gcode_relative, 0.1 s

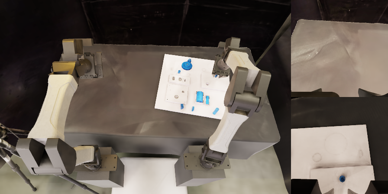R 425 -369 55, 46 -14 -88, -28 -96 1, 27. L 333 248 212, 72 0 -69, 0 -100 0, 73. Camera -145 14 821, 51 0 -86, -1 -100 -1

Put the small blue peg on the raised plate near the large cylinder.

T1 G91 G1 X-0.2 Y0.3 Z-3.4 A0.0 B0.0 C0.0 S28.0
